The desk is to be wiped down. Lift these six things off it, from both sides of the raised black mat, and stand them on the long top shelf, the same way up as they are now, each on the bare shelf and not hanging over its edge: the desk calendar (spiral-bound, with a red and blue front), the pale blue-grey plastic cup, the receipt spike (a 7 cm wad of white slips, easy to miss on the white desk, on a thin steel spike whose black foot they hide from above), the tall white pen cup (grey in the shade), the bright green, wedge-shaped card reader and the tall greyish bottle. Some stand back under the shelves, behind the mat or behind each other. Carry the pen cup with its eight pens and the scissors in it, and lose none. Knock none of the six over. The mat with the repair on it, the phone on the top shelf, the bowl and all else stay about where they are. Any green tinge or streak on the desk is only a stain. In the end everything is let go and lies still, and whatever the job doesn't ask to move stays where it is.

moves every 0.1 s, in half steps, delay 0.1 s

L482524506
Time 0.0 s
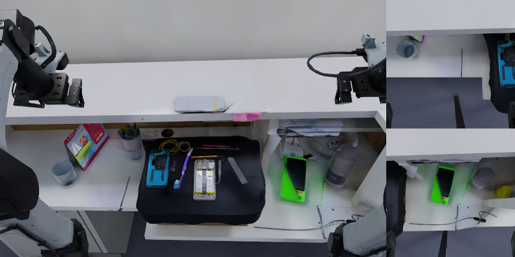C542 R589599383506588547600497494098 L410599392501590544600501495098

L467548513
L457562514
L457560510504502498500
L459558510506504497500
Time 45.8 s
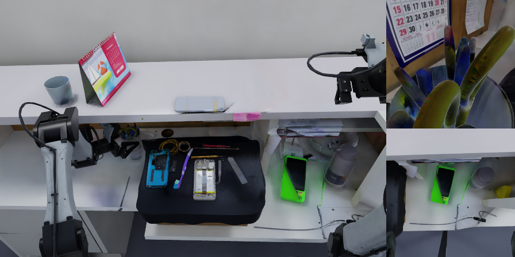C542 R589599383506588547600497494098 L428685453577521560561500421097

L500502498498500498490
L500502498498500500490
L500502498498500500490
L500502498500500500490
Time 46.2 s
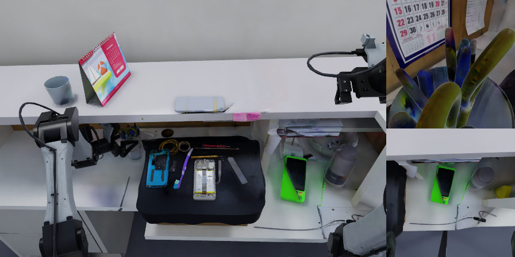C542 R589599383506588547600497494098 L428685453577521560561500421085

L500500498500500500490
L500500498500500500490
L500500498500500500490
L500500498500500500495
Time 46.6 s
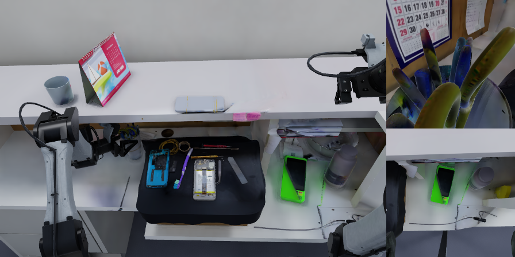C542 R589599383506588547600497494098 L428685453577521560561500421076

L500500498500500500495
L499488490500500500495
L496474480500500500505
L491464453
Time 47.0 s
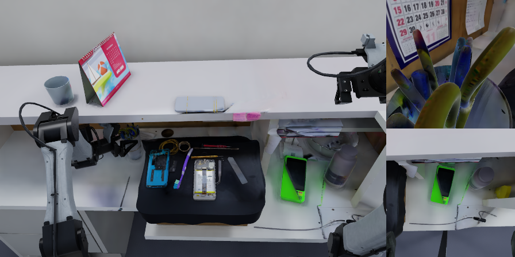C542 R589599383506588547600497494098 L428685452577521560561500421076

L487456433
L484454445
L478448444508504501500
L480440438512504501500
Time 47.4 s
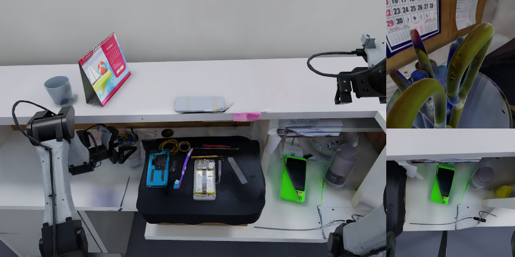C542 R589599383506588547600497494098 L428685442577524559562494422076

L482432425514506503500
L488426425518508502500
L495420428521508504500
L499420426521510504500
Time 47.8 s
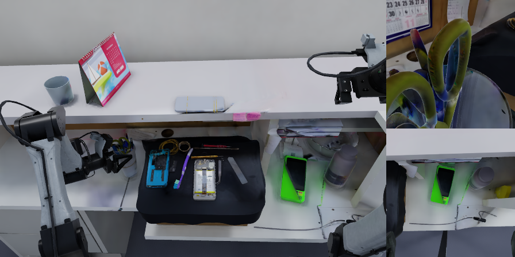C542 R589599383506588547600497494098 L427682429576525559563491423076

L497432452521510504500
L501430452522508504500
L506428443520506502500
L511422429516506500500
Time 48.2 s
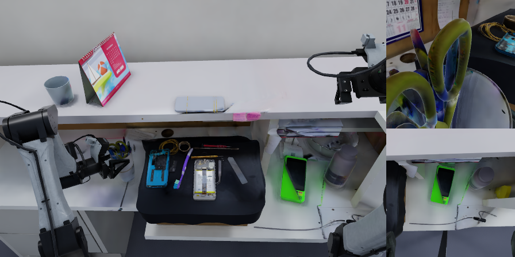C542 R589599383506588547600497494098 L427677418577525559562493422076

L505432453516508502500
L509414449518506502500
L517396434518504502500
L521376432516502502500
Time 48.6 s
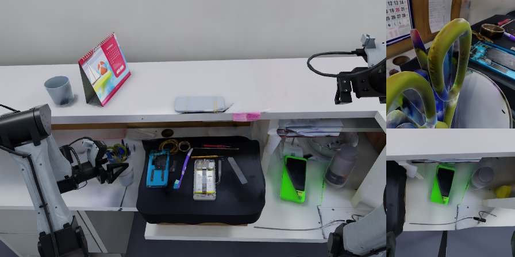C542 R589599383506588547600497494098 L430669408577525559563494422076

L521372446516500502500
L518370464516498502500
L519374474512496501500
L523370490508492499500
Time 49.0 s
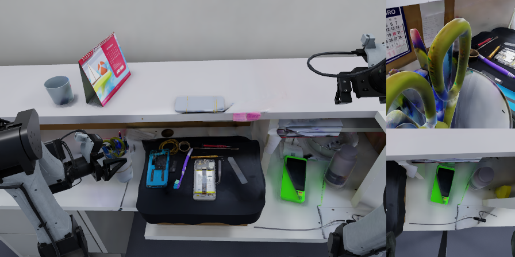C542 R589599383506588547600497494098 L433650399575523562564498423076

L528364499506488499500
L529358511506484497500
L523344526508480499500
L518332536510476501500
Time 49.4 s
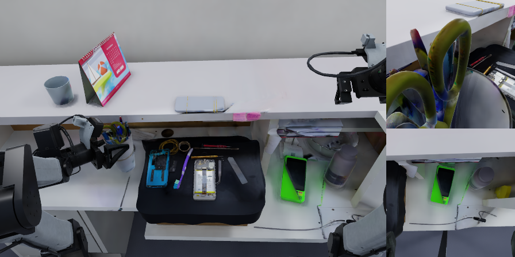C542 R589599383506588547600497494098 L439633397573524564567496426076

L516328537510474501500
L516330543512470501500
L515332549514468501500
L504376538514474501500
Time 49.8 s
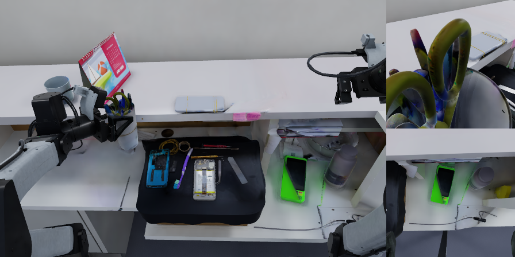C542 R589599383506588547600497494098 L444612402567526570573496432076

L490416523514480501500
L487452509510486499500
L492458503510492499500
L498454500510496499500
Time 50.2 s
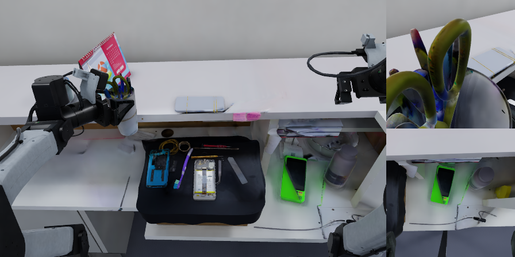C542 R589599383506588547600497494098 L444604406560525576579497438076

L500454500512498501500
L500456498512498501500
L500466496510500501500
L500478496506500499500
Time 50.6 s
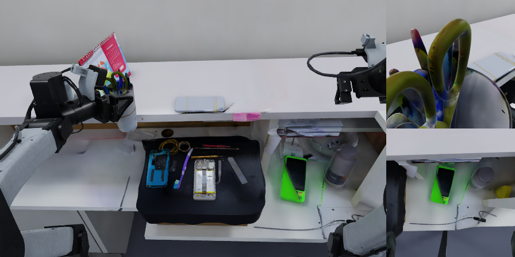C542 R589599383506588547600497494098 L444601406559523577580499440076

L500490500
hold
hold
hold
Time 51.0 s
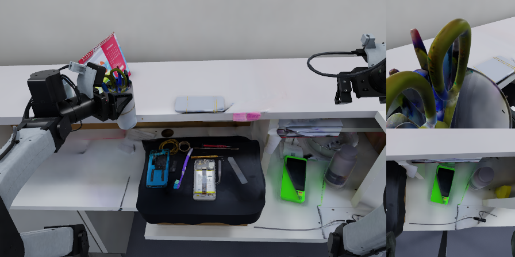C542 R589599383506588547600497494098 L444599405559522578580500440076

L511476525500494500500
L519454550502486500500
L522454574500480500500
L513478587496476500500
L505496592492472501500
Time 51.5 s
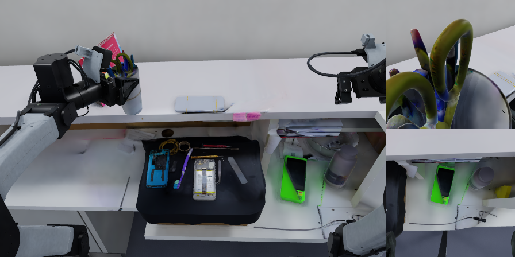C542 R589599383506588547600497494098 L449590410558519579580502440076

L505506592494472501500
L505508592496472500500
L507512592496474500500
L504526582496476500500
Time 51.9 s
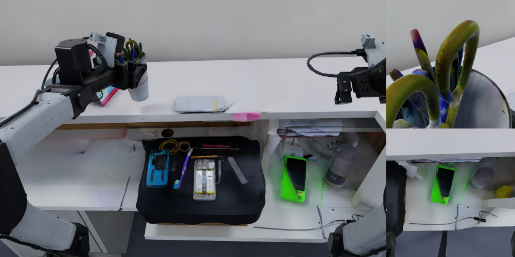C542 R589599383506588547600497494098 L452589426549520585587501450076

L503532570496478500500
L500536556496482500500
L498528540496486500500
L495530527496490502500
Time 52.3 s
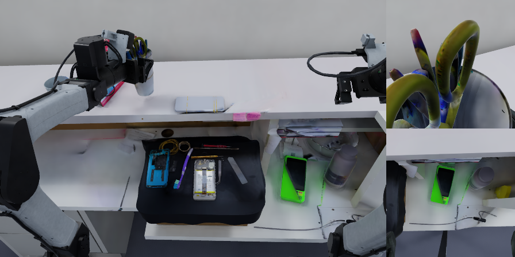C542 R589599383506588547600497494098 L454592436542521588590501457076

L496530517498492502500
L497532514
L499542510496496502500
L501556510492496503500
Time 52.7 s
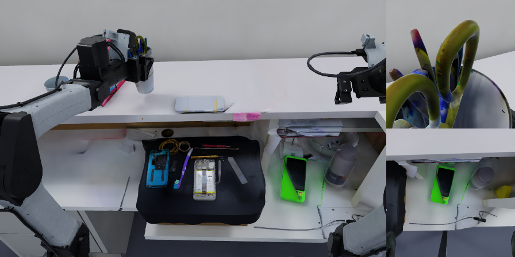C542 R589599383506588547600497494098 L454592438539518590591502460076

L501564508490496503500
L501574506486496503500
L499576506486496503500
L496570504486496503500
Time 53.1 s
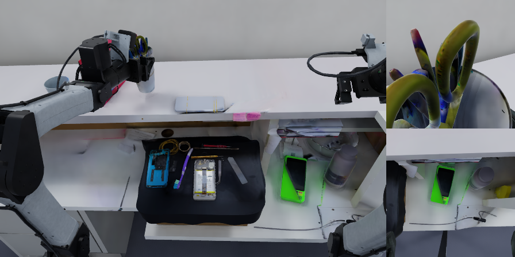C542 R589599383506588547600497494098 L454593439539517591592502460076

L496562504486498503500
L498556502488498503500
L498556502488498503500
L498556502488498503500
L498554502488498503500
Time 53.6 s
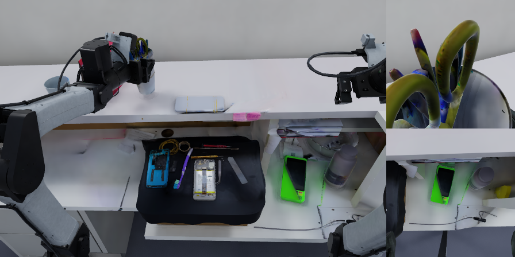C542 R589599383506588547600497494098 L454594439539517591592502460076

L498548502488498503500
L498528500494498501500
L498510498
hold
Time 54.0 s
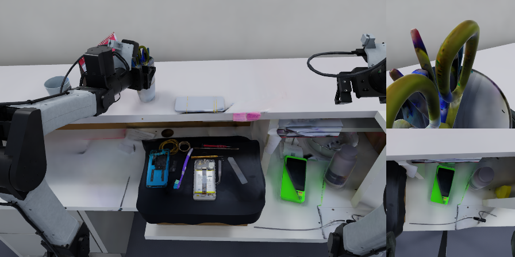C542 R589599383506588547600497494098 L454601440538522590592501461076

hold
hold
R497528508500502500500 L500498498500500500523
R494558517500504500500 L500498498500500500523
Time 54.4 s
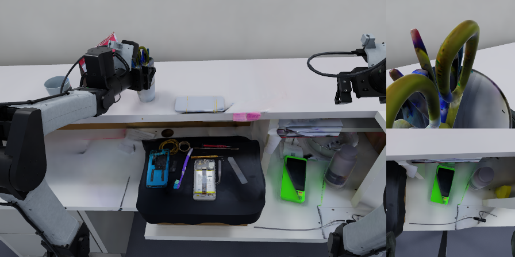C542 R589599383506588547600497494098 L454601440537522590592501461081

R491576515498506500500 L500500498500500500512
R491580509496510502500 L494498484
R493578509500512500500 L489496469
R493582509500512500500 L484490457
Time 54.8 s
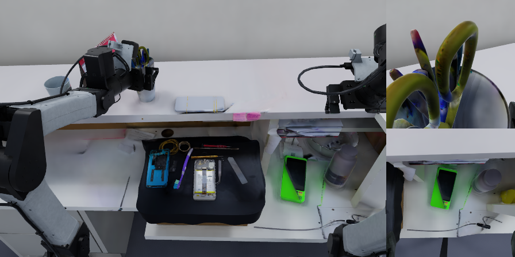C542 R588611388506588548600497494098 L454601439537522590592501461098

R496556500498510500500 L485488467
R496558500498512500500 L482490458
R495564509504512500500 L476498446
R491584507502512502500 L469496433
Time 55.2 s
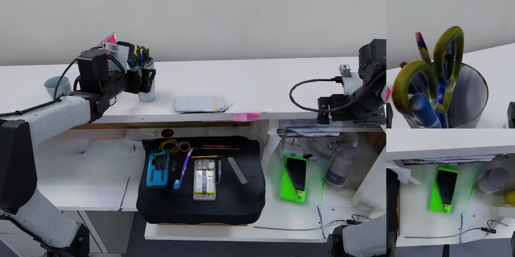C542 R587622390507587549600497491098 L452599432537521590592501461098

R496560498498510502500 L473490454
R496558498498512500500 L475490450
R495564507504512500500 L472500443
R492586505502512500500 L467500429
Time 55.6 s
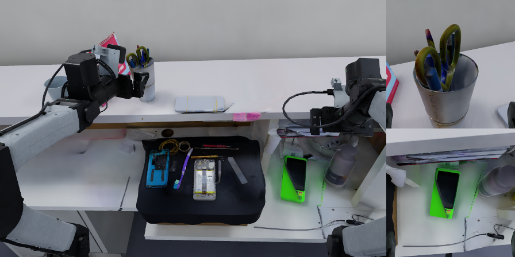C542 R585632393508586550599497488098 L448596423536521591593501463098

R495562494498510500500 L477492450
R495562494498512500500 L491498475
R496570502502512500500 L497514494494506503500
R494592499500512500500 L498522498492504503500
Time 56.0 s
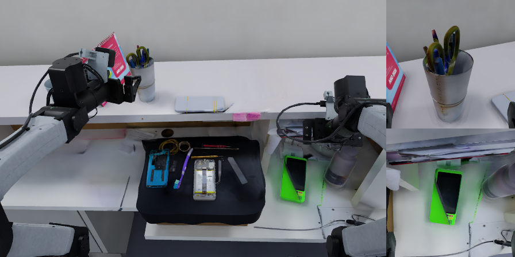C542 R584642395510585552599498485098 L445593416536519591593501463098

R497572492496512500500 L498518498494504503500
R495574490496512500500 L498514500
R494578499502512498500 L498512500
R493590493498512498500 L498510500
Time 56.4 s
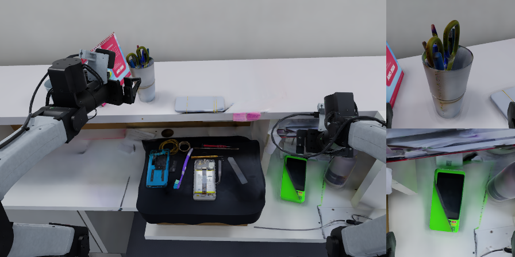C542 R583653396511582556598498482098 L445594415537521591592500462098

R495600488494514499500 L500508502
R497596492498514500500 L500506502
R497586490496512500500 L500506502
R499588486496512498500 L500504502
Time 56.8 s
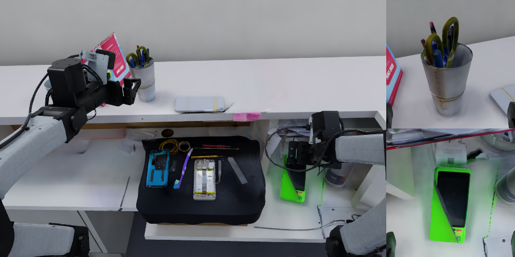C542 R581666398513581557598499479098 L445595415538521590592501461098

R495590492498514498500
R499578488496512498500
R500580484494514499500
R501572492500512498500
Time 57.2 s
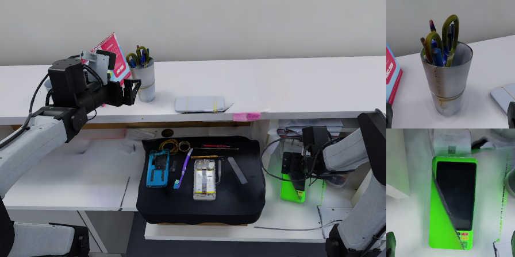C542 R579678399515580558597499476098 L445595416538522590592501461098

R499572490498512498500
R505566487494510499500
R508552495496510498500
R510542499496508498500
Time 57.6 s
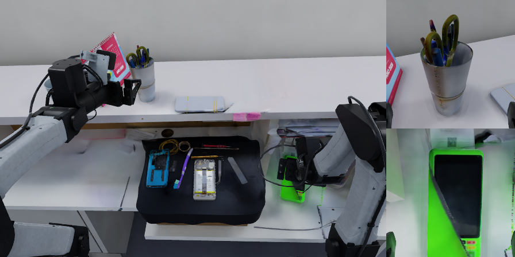C542 R579688401517579559596499474098 L445596416538522590592501461098

R510534503496508498500
R509524509500506500500
R508516515504506500500
R506512519504506500500
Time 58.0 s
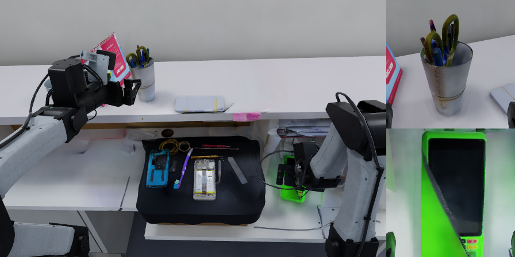C542 R579694400518580557596498473098 L445596416538522590592501461098

R506514518502506500500
R506512519502506500500
R506508518504506500500
R507504513504506500500
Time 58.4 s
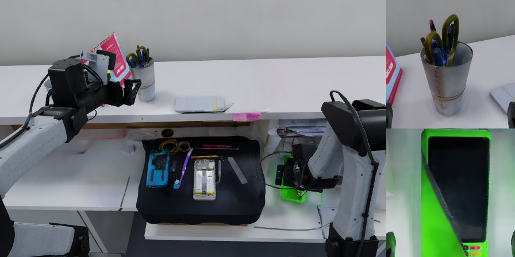C542 R579696401518580557596498473098 L445596416538522590592501461098

R507502511504506500500
R507500509502506500500
R507500509502506500500
R507500509502506500500
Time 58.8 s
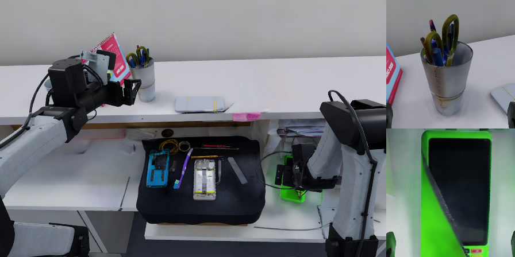C542 R579696402518580558596498473098 L445596416538522590592501461098

R507500505
R506500501
R504500502
hold
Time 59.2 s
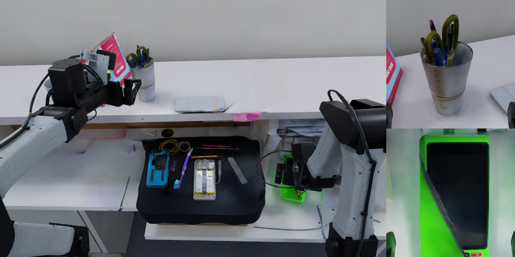C542 R580696403519579558596498471098 L445596416538522590592501461098

hold
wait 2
R506524518
R509542531
R512550535
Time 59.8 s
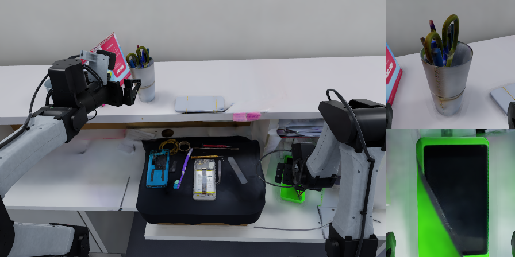C542 R581698405520579558595498470098 L445596416538522590592501461098

R507542529
R503532528
R498526522
R496522517500494500500
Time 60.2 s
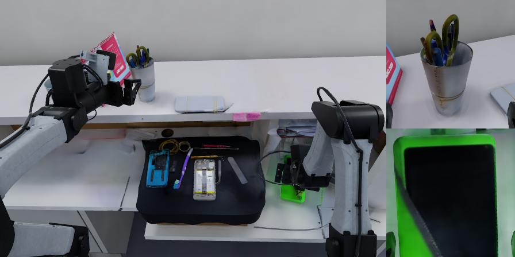C542 R583705410521579557594498467098 L445596416538522590592501461098

R495518515500494500500
R495516513500494500500
R497514510500494500500
R497514510500494500500
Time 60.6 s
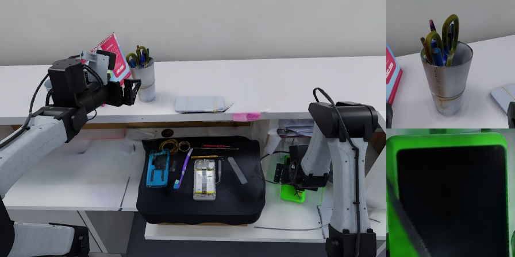C542 R584709412522579557594498467098 L445596416538522590592501461098

R497514510498494500500
R495510509498492500500
R494506505498492500500
R492506499498492502500
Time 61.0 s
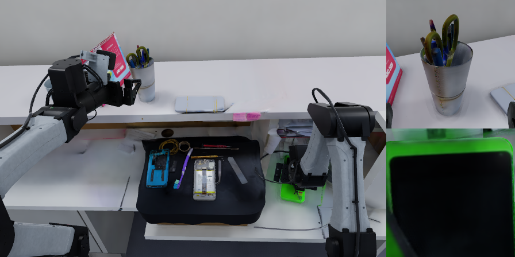C542 R584710415522579558594498467098 L445596416538522590592501461098

R492506497498492502500
R491506495498492502500
R492504497498492500500
R492504497498494500500
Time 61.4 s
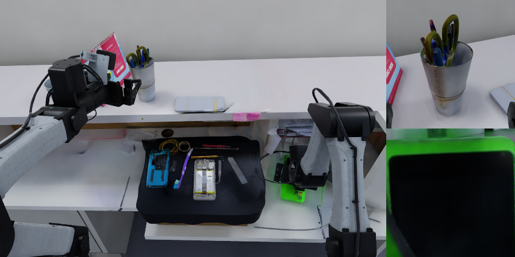C542 R584710415521579558595498468098 L445596416538522590592501461098

R494502497
R496502496
R498502496
R498502496
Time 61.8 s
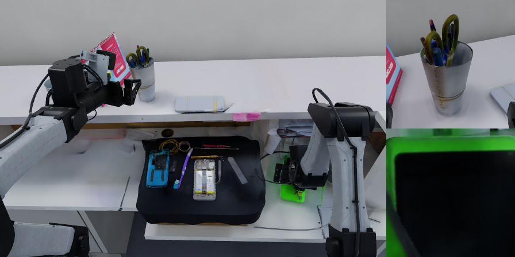C542 R583711415520579558595498470098 L445596416538522590592501461098

R498502496
R500502496
R500502496
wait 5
R500500496500500500492
R500500496500500500492
R500500498500500500484
R500500500500500500484
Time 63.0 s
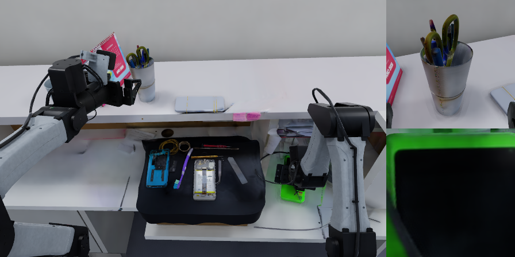C542 R583711414520579558595498470088 L445596416538522590592501461098

R500500500500500500484
R500500500500500500484
R500500500500500500492
R500500500500500500492
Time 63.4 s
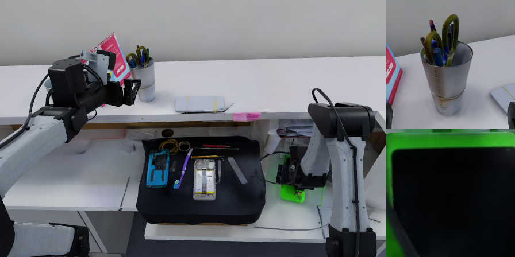C542 R584711414520579558595498470081 L445596416538522590592501461098

R499482494500500500492
R499464488
R497436470
R495410466
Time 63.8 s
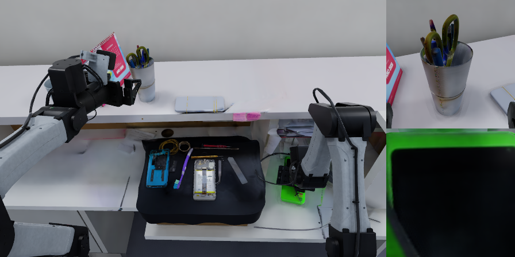C542 R583711411520581555595497470081 L445596416538522590592501461098

R495380468510500499490
R490358481518500500490
R489350489522500500490
R489356489522500500490
